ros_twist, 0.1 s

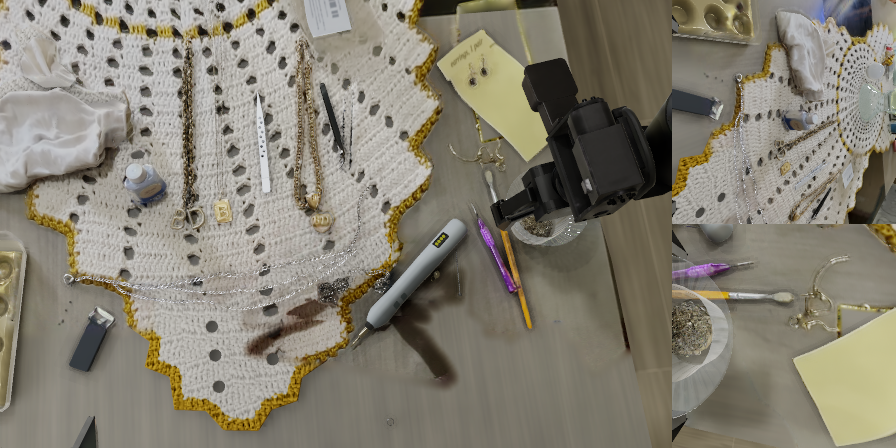R 425 -255 51, 0 0 -100, 15 -99 0, 99. L 254 322 129, 77 -23 -59, -27 -96 2, 107. Camera 207 23 909, 26 -3 -97, -10 -99 0

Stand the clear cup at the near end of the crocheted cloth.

right_twist: {linear: {x: -0.012, y: 0.021, z: 0.091}, angular: {x: 0.00, y: 0.00, z: 0.00}}
right_gripper: {position: 0.092}
left_twist: {linear: {x: 0.000, y: 0.000, z: 0.000}, angular: {x: 0.00, y: 0.00, z: 0.00}}
left_gripper: {position: 0.107}
